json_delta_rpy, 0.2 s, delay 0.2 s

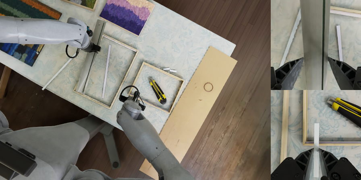R 318 -176 66, 27 4 -96, 6 -100 -3, 9. L 436 161 78, 1 1 -100, 22 -98 0, 54. Camera 323 -180 960, 5 2 -100, 48 -87 0

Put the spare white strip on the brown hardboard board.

{"right": {"position": {"x": -1.7, "y": -29.0, "z": 0.1}, "rotation": {"roll": -0.3, "pitch": -0.4, "yaw": -0.6}, "grip": 0.00}, "left": {"position": {"x": -2.8, "y": -25.0, "z": -0.1}, "rotation": {"roll": 0.2, "pitch": 0.1, "yaw": 2.6}, "grip": 0.16}}
